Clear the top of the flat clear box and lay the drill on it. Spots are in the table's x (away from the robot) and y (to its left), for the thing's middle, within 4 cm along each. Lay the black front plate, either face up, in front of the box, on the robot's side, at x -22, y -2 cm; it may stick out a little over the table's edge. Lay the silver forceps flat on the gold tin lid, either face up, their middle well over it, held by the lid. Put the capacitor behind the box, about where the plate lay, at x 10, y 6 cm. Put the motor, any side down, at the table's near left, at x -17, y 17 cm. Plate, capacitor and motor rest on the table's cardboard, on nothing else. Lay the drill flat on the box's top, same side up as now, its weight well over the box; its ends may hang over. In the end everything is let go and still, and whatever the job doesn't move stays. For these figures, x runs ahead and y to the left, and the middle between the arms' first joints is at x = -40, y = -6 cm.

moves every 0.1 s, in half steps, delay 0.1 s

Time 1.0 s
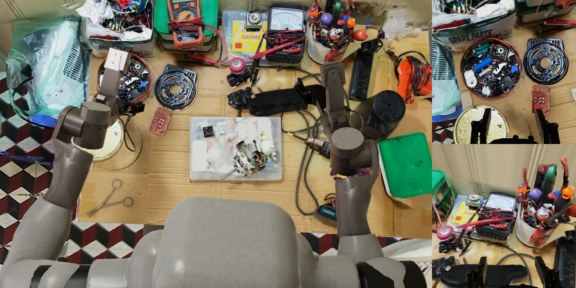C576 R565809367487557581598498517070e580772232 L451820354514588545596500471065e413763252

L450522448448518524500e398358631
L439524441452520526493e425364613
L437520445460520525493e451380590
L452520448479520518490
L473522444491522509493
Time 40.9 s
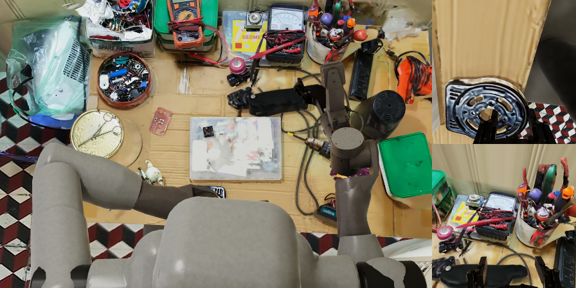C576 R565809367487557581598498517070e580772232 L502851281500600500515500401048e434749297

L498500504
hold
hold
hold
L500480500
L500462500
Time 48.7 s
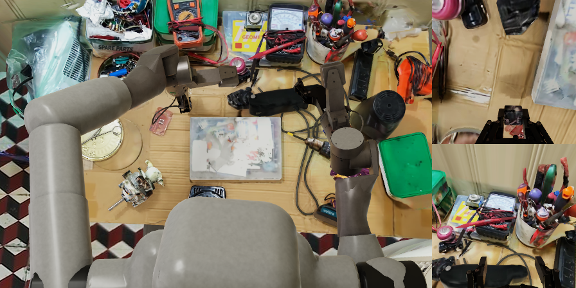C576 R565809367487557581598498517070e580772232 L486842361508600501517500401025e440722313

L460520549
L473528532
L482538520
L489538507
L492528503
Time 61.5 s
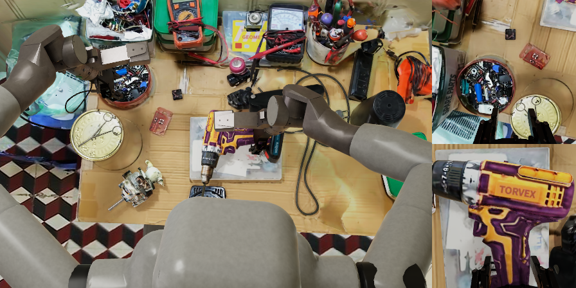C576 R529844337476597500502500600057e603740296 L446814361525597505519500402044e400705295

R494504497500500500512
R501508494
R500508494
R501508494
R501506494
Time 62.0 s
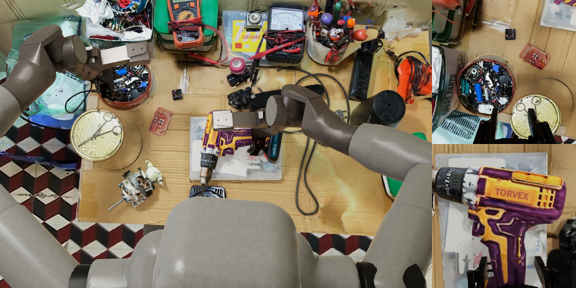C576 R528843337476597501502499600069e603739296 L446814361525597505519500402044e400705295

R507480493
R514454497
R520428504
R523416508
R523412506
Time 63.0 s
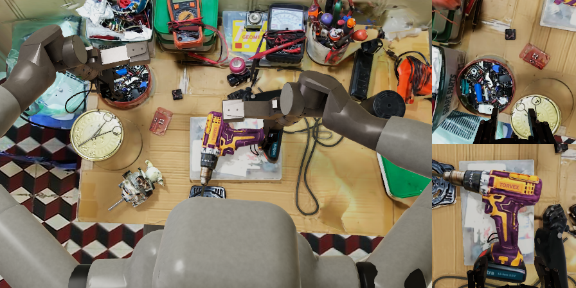C576 R534821336476597500501500600069e613729295 L446814361525597505519500402044e400705295

hold
hold
hold
hold
hold
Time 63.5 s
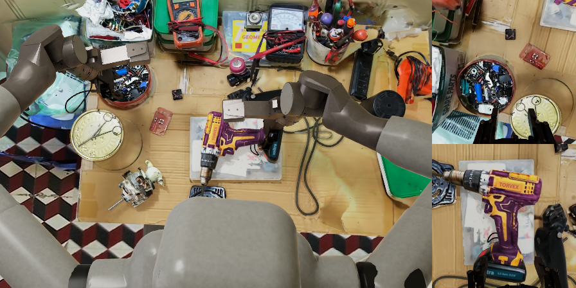C576 R534821336476597500502500600069e613729295 L446814361525597505519500402044e400705295

hold
hold
hold
hold
hold
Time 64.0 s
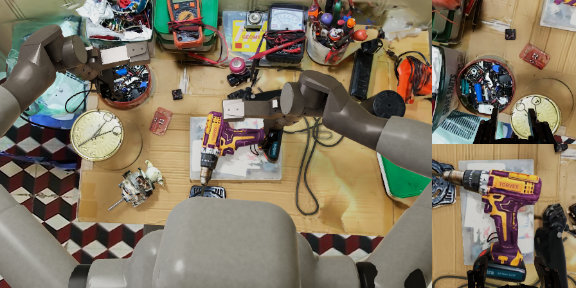C576 R534821336476597500502500600069e613729295 L446814361525597505519500402044e400705295

done
